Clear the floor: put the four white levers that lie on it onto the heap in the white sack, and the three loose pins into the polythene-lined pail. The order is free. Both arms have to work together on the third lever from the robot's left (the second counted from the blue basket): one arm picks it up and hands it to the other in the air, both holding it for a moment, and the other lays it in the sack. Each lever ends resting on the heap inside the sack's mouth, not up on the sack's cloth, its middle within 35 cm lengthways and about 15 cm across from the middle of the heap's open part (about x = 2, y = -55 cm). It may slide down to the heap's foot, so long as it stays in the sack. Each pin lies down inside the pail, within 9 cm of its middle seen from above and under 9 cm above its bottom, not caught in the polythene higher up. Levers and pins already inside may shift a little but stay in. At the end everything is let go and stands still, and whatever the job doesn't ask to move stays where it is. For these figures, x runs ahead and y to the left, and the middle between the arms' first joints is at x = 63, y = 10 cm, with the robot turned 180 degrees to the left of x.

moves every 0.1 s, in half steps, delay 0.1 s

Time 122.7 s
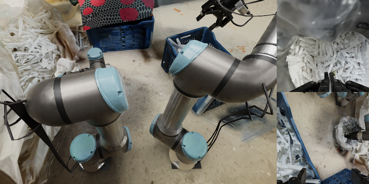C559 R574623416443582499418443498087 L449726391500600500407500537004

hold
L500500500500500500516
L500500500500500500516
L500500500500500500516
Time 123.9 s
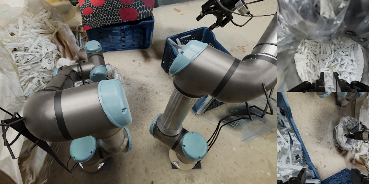C559 R574623416443582499418443498087 L449712391500600499407500537021

L500346500502500500540
L500338500502500500540
L498332500502500500540
L498328500502500500540
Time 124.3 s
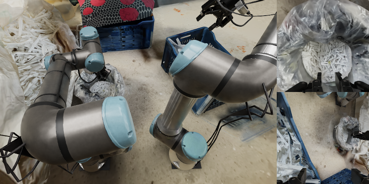C559 R574623416443582499418443498087 L449694391500600499407500537039

L498350498500500500540
L498374498500500500526
L500412498500500500527
L500444498502500500520
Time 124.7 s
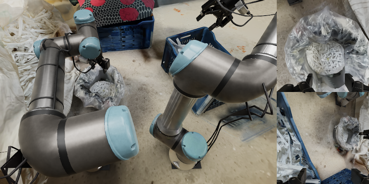C559 R574623416443582499418443498087 L449676391500600499407500537073

L500468500502500500507
L498482500
L498490500
L498492500
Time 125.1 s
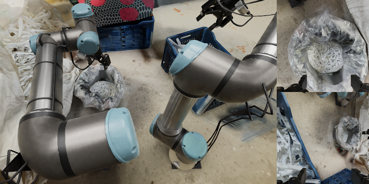C559 R574623416443582499418443498087 L449671390500600499407500537087

L498494500
hold
hold
hold
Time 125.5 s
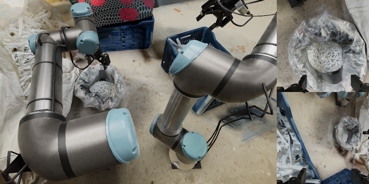C559 R574623416443582499418443498087 L449670390500600500407500537087

hold
hold
hold
hold
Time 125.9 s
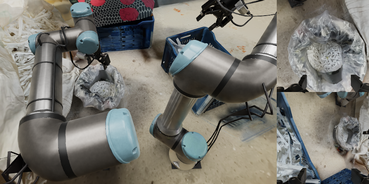C559 R574623416443582499418443498087 L449670390500600500407500537087

hold
hold
hold
hold
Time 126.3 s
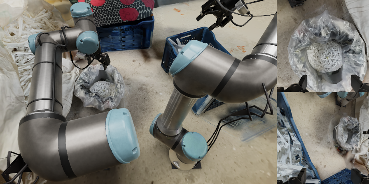C559 R574623416443582499418443498087 L449670390500600500407500537087

hold
hold
hold
hold
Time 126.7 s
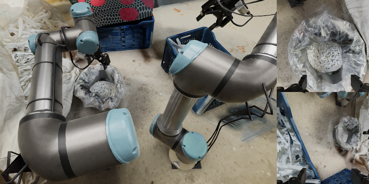C559 R574623416443582499418443498087 L449670391500600500407500537087

done
